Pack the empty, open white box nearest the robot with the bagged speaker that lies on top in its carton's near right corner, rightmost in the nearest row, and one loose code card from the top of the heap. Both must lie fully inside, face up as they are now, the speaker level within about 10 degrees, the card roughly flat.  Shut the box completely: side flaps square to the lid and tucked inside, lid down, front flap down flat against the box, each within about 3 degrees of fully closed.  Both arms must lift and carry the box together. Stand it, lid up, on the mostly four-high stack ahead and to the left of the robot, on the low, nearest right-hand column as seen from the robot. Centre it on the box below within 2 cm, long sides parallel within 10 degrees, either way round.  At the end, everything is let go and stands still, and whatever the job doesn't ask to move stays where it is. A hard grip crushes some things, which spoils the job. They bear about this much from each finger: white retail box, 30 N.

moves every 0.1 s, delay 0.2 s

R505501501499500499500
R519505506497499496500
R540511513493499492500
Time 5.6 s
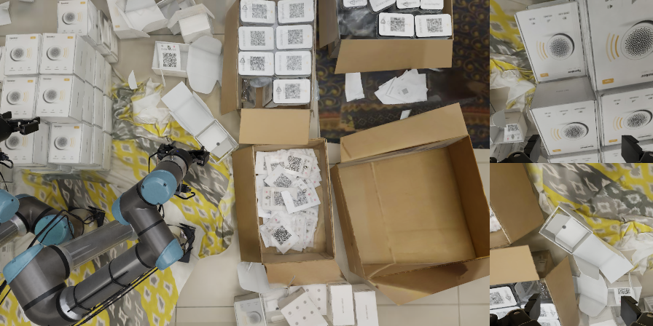C585 R454777289509588547402501518087 L323776313508587548402499518088

R564518523488498487500
R588527535484498482500
R607537548480498477500
R587531541484498481500
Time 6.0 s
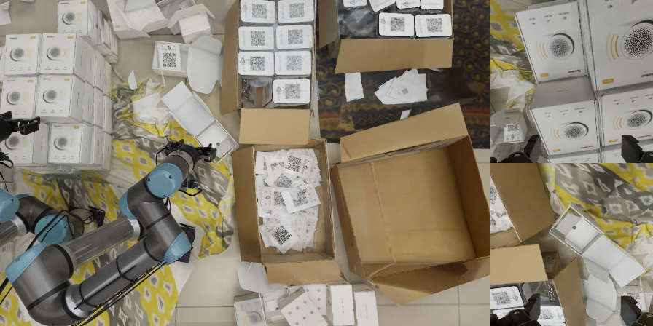C585 R468781294517590539402512516087 L323776313508587548402499518088

R594539552483498478500
R596547562482498475500
R601559575480499471500
R579549562484499476500
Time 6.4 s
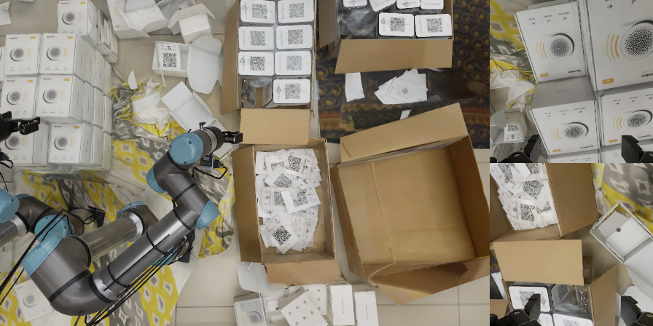C585 R488789305531591528405529512087 L323776313508587548402499518088

R574556569484500474500
R564561571485500473500
R556568575485501471500
R545572574486501471500
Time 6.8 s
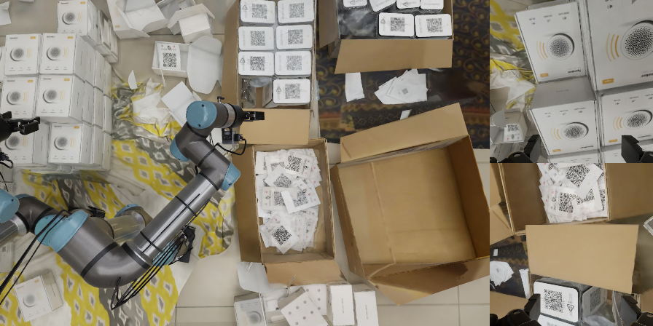C585 R509803322551585516414551505087 L323776313508587548402499518088

R532569566487501473500
R520560554490501477500
R511546539493501483500
R505530525495501489500
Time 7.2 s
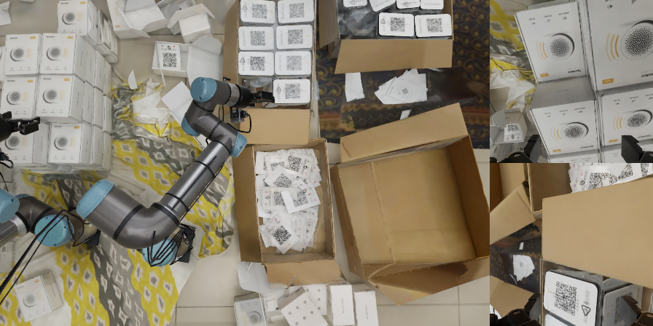C585 R519819339570571507429570499087 L323776313508587548402499518088

R502517514497501494500
R500509508499501497500
R500504504
R500502502
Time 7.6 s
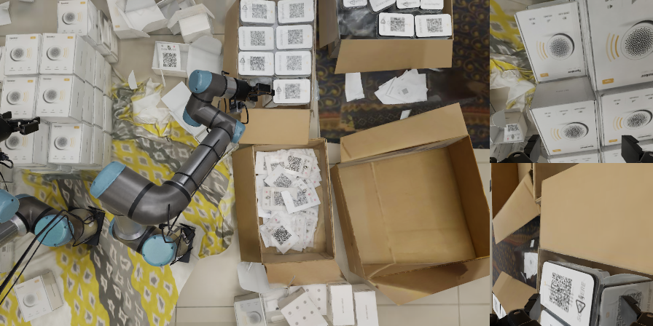C585 R520827345576565503435576497087 L323776313508587548402499518088

hold
hold
hold
hold
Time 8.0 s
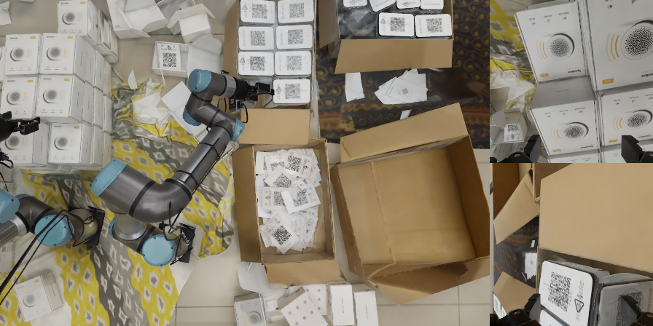C585 R520827345576565503436576498087 L323776313508587548402499518088

hold
R504504500500500500488
R508508500500500500488
R512512499500500500488
R516515499
R517517498500500500495
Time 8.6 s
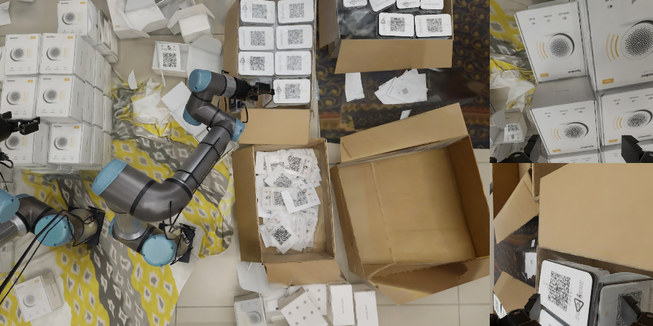C585 R521828345576564503436576498080 L323776313508587548402499518088

R518517498
R518518498
R517516498
R517516499
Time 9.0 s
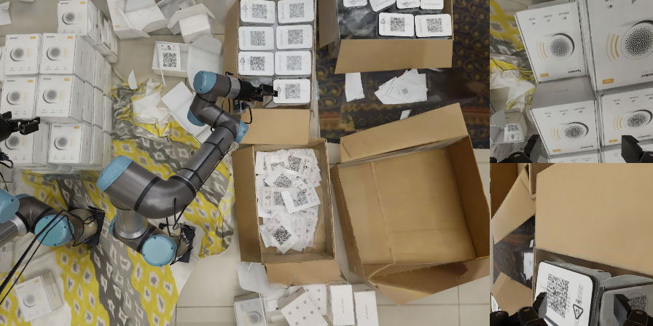C585 R525832345576564503436576498075 L323776313508587548402499518088

R517516499
R518517499
R518516499
R518516499
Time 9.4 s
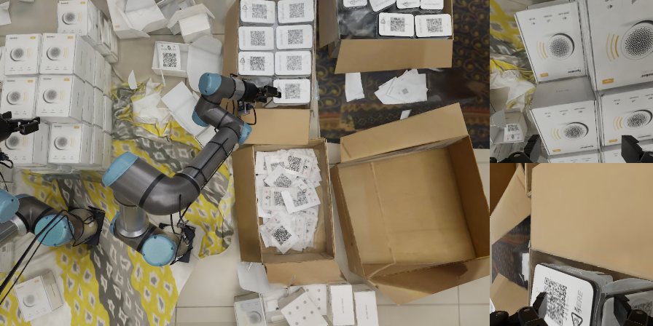C585 R529836345576564503436577498075 L323776313508587548402499518088

R517515499
R517514499
R516513499
R516513499
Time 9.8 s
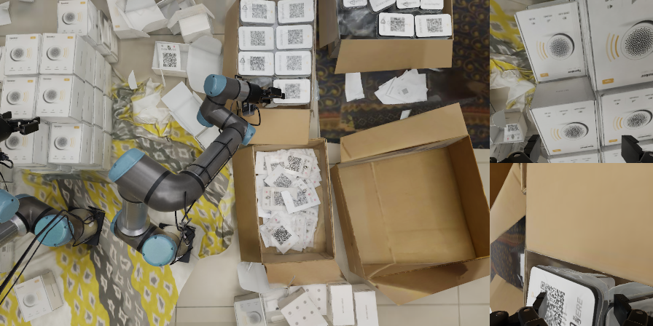C585 R533840345576564503436577498075 L323776313508587548402499518088

R516513499
R516513499
R516513499
R511504499499501499479
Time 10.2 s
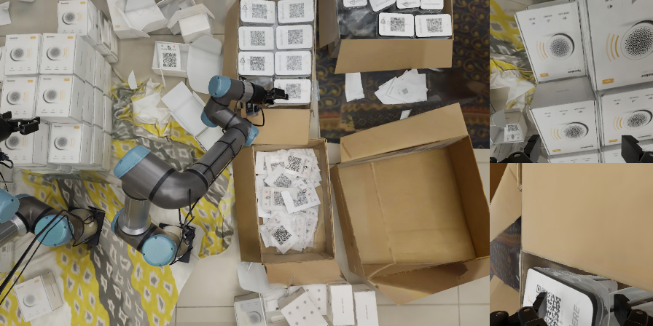C585 R536843345576564503436577498075 L323776313508587548402499518088

R506495499499501498479
R501487499499501497479
R498481499500501496490
R495478499500500496488
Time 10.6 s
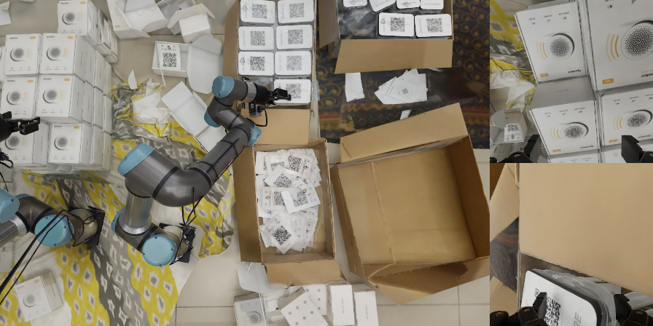C585 R539843345577564503436577498066 L323776313508587548402499518088

R495477499500500496500
R495476499500500496482
R494477499500500496482
R494476499500500496482
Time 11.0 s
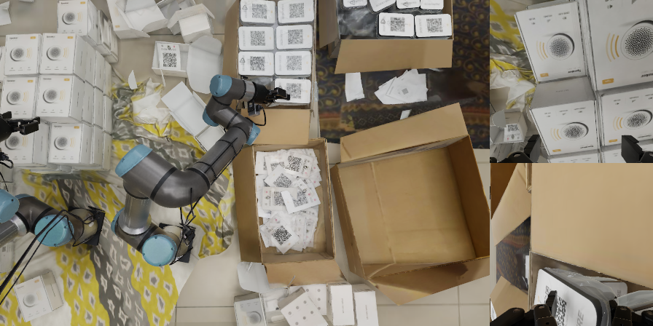C585 R538839345579561502439579498054 L323776313508587548402499518088

R493475499500500495490
R494474499500500495490
R494477499500500496500
R496483499500500497500
